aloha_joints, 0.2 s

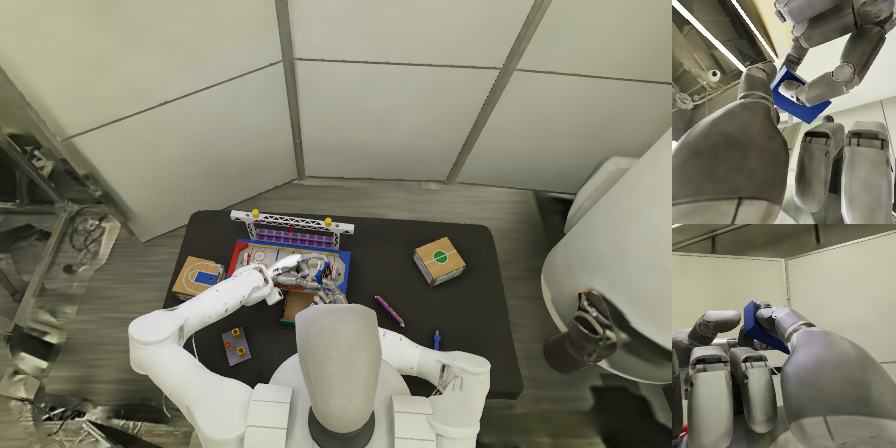R joints 46 -27 4 97 35 22 27, 404 71 251, 40 28 87, -25 -88 40, 11, tips -45 -81 193, -43 -98 193, -28 -73 99, -8 -77 94, 10 -84 84. L joints 75 -56 -10 90 -35 8 36, 422 77 233, -33 -94 -2, 93 -32 -19, 73, tips -60 51 197, -59 138 196, -28 77 99, -7 79 94, 11 85 83. Camera -85 15 1320, 54 2 -84, 7 -100 2
[1.316, -0.982, -0.180, 1.579, -0.607, 0.147, 0.636, 0.77, -0.060, 0.051, 0.197, -0.059, 0.138, 0.196, -0.028, 0.077, 0.099, -0.007, 0.079, 0.094, 0.011, 0.085, 0.083, 0.797, -0.478, 0.075, 1.685, 0.603, 0.387, 0.466, 0.12, -0.045, -0.081, 0.193, -0.043, -0.098, 0.193, -0.028, -0.073, 0.099, -0.008, -0.077, 0.094, 0.010, -0.084, 0.084]

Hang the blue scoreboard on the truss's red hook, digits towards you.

[1.322, -0.994, -0.180, 1.541, -0.610, 0.193, 0.660, 0.80, -0.060, 0.051, 0.197, -0.059, 0.137, 0.196, -0.028, 0.077, 0.099, -0.007, 0.079, 0.094, 0.011, 0.085, 0.083, 0.819, -0.500, 0.089, 1.750, 0.620, 0.336, 0.474, 0.00, -0.045, -0.081, 0.193, -0.043, -0.098, 0.193, -0.028, -0.073, 0.099, -0.008, -0.077, 0.094, 0.010, -0.085, 0.084]
